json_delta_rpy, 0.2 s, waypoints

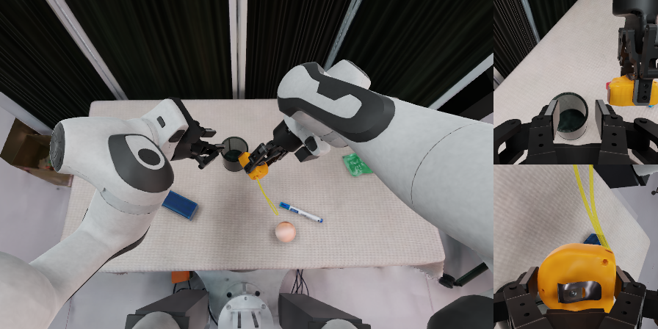R 448 1 184, -38 56 -74, -42 61 67, 65. L 477 112 271, 41 -56 -72, -82 -57 -2, 35. Camera 199 35 847, 36 -1 -93, 4 -100 3

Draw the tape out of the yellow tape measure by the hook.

{"right": {"position": {"x": -1.2, "y": 6.2, "z": -11.1}, "rotation": {"roll": -5.4, "pitch": -3.7, "yaw": 0.1}, "grip": 0.29}, "left": {"position": {"x": -35.1, "y": 33.7, "z": 18.1}, "rotation": {"roll": -1.5, "pitch": 0.4, "yaw": -0.6}, "grip": 0.79}}
